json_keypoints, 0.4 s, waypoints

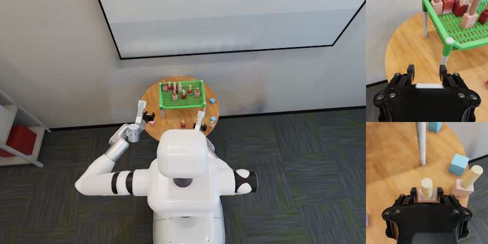R 493 -119 32, 72 -24 -65, -32 -95 0, 36. L 497 212 185, 80 -19 -56, -23 -97 0, 38. Camera -194 -13 1340, 48 1 -88, -1 -100 -2
{"right": {"points": [406.8, -90.6, 110.3, 502.0, -92.9, 32.2, 484.2, -146.1, 32.1]}, "left": {"points": [400.7, 235.4, 252.9, 490.3, 183.8, 185.4, 503.8, 240.6, 185.2]}}

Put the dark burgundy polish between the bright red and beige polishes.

{"right": {"points": [393.1, -91.1, 182.2, 490.0, -84.9, 104.7, 472.5, -146.8, 104.5]}, "left": {"points": [400.7, 235.5, 252.9, 490.4, 184.4, 185.4, 503.7, 240.0, 185.1]}}
